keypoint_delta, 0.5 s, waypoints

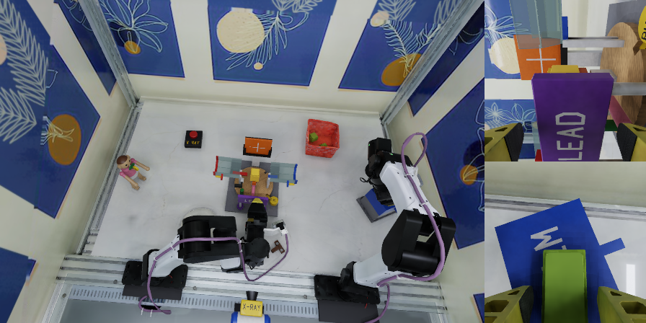R 515 809 376, 61 79 0, 2 -1 -100, 45. L 69 857 350, 7 2 100, 0 100 -2, 67. Camera 946, 2 85 52, 100 -2 0

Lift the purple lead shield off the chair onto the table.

R501504497496501501498503510 L502500503506498498506507499
